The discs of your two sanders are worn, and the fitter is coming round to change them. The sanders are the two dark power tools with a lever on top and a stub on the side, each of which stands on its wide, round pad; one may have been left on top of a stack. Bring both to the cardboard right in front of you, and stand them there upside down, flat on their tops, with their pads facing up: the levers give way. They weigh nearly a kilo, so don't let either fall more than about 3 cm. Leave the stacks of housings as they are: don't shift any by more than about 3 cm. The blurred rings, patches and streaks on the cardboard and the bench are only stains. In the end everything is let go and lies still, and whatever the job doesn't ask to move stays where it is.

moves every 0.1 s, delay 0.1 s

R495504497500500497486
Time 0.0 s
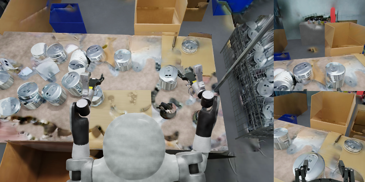C565 R566757405471530591595498531070e577775276 L428756397511529595599501488069e414777267

R491508493500499493486
R479518485499497486491
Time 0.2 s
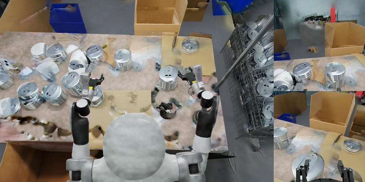C565 R564758403472531591595494531058e577775274 L428756397511529595599501488069e414777267

R472525479498497479500
R464531473498495475500
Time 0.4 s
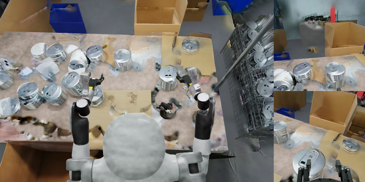C565 R561761401475534591593484532057e578775271 L428756397511529595599501488069e414777267

R462534469499493474500
R463537466500493474500
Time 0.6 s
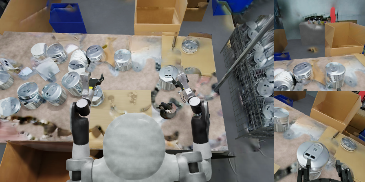C565 R555767395479538590588466535057e580775265 L428756397511529595599501488069e414777267

R465537464500493474500
R468537461502492474500
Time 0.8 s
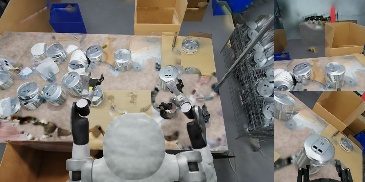C565 R548773389483540590578450537057e584773259 L428756397511529595599501488069e414777267

R472536460504492474500
R476538457504493475500
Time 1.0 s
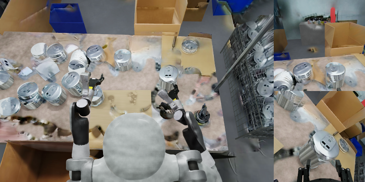C565 R543779382487539591565434538057e587771253 L428756397511529595599501488069e414777267

R479537457506494477500
R484536456507495477500
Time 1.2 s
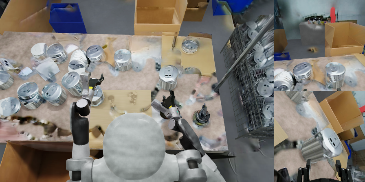C565 R539785374490535593550421535057e590768247 L428756397511529595599501488069e414777267

R487538456507496477500
R490540458507497478500
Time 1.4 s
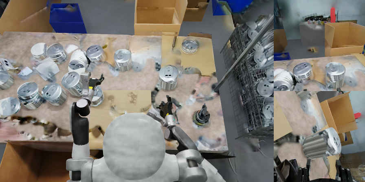C565 R537791366493529595535411530057e591765241 L428756397511529595599501488069e414777267

R492543459507498480500
R494542464506499483500
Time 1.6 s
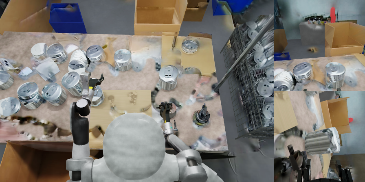C565 R536797358496522597520405523057e591764238 L428756397511529595599501488069e414777267

R495541469505500485500
R497530479504500489500
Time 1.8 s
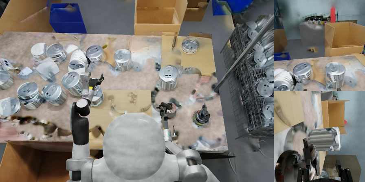C565 R535805351498517599509402517057e589764235 L428756397511529595599501488069e414777267

R497521485502500493500
R499510493501500497500
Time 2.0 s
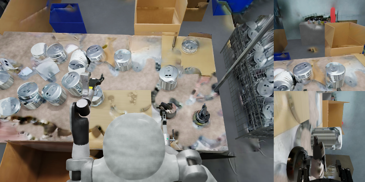C565 R535810348499514599502401514057e587765233 L428756397511529595599501488069e414777267

R499505497
hold
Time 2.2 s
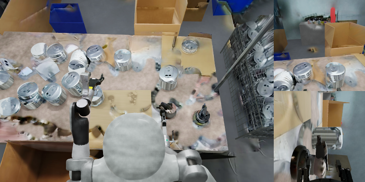C565 R535812347499513599500401513057e586766233 L428756397511529595599501488069e414777267

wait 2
R499502502500503500500
R498502505500505500500
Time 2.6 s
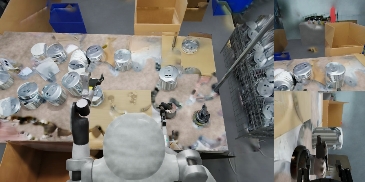C565 R535812347500514599500401514057e585766233 L428756397511529595599501488069e414777267

R495501513501509500500
R494501518501513500500
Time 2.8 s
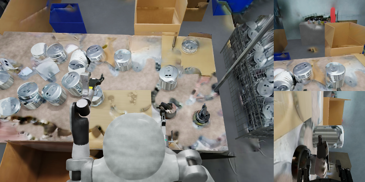C565 R535813348507513599500401513057e580770233 L428756397511529595599501488069e414777267

R493501522502513501500
R495501525502512501500
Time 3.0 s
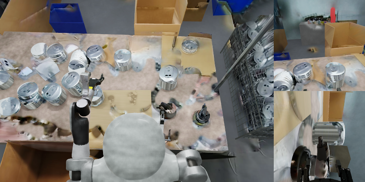C565 R534813351515513598501401513057e575773235 L428756397511529595599501488069e414777267

R500501526502508500500
R502500527502503500500e480510513
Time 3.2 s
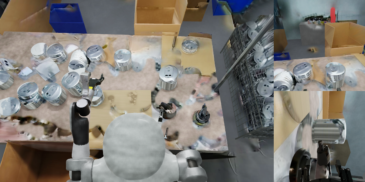C565 R533814356522512597503401512057e569776238 L428756397511529595599501488069e414777267

R506500524e487506509
R507501519
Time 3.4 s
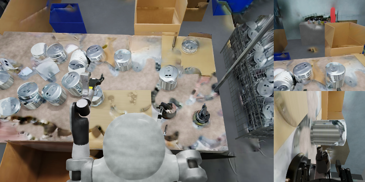C565 R533814361523511597503401511057e565778240 L428756397511529595599501488069e414777267

R505500513501501500460
R503499509501501500460
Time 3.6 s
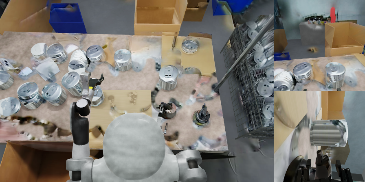C565 R534815364523511597503401511045e564779242 L428756397511529595599501488069e414777267

R501499505501500500460
R501500502500500500469
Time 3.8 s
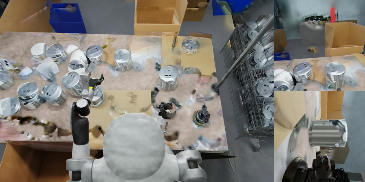C565 R534814365524510597503401510032e564779243 L428756397511529595599501488069e414777267

R501500501500500500469
R501500501500500500469
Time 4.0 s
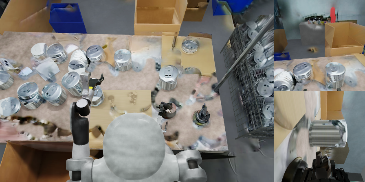C565 R534814365524510597503401510032e564779243 L428756397511529595599501488069e414777267

R501497501
R501494501
R500487501
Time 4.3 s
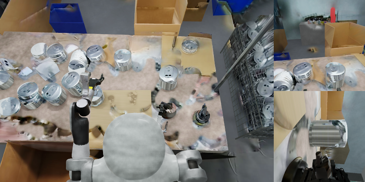C565 R534814366524511597503401510032e564779243 L428756397511529595599501488069e414777267

R500480500e500498494
R499480501e498499493
